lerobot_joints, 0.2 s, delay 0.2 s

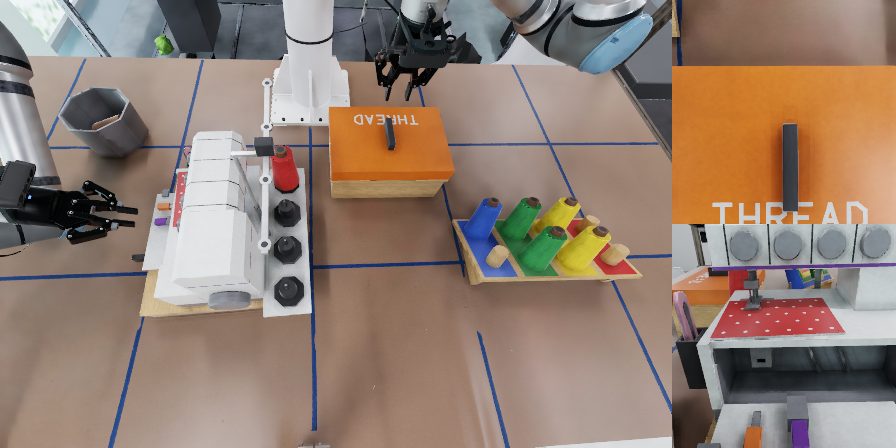R joints 60 -60 40 54 147 28, 511 -397 143, -3 89 -46, 100 3 -1, 28. L joints -24 -114 -138 -62 -107 -73, 263 204 246, 0 0 -100, -1 -100 0, 45. Camera 801 6 705, -41 7 -91, 6 100 5
{"right_j1.pos": 60.4, "right_j2.pos": -60.1, "right_j3.pos": 40.0, "right_j4.pos": 53.9, "right_j5.pos": 146.6, "right_j6.pos": 27.7, "right_grip.pos": 32, "left_j1.pos": -23.9, "left_j2.pos": -113.9, "left_j3.pos": -138.1, "left_j4.pos": -61.7, "left_j5.pos": -106.6, "left_j6.pos": -73.1, "left_grip.pos": 51}

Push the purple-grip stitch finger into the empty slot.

{"right_j1.pos": 58.0, "right_j2.pos": -60.0, "right_j3.pos": 41.4, "right_j4.pos": 50.4, "right_j5.pos": 144.4, "right_j6.pos": 24.8, "right_grip.pos": 32, "left_j1.pos": -23.9, "left_j2.pos": -113.9, "left_j3.pos": -138.1, "left_j4.pos": -61.7, "left_j5.pos": -106.6, "left_j6.pos": -73.1, "left_grip.pos": 52}
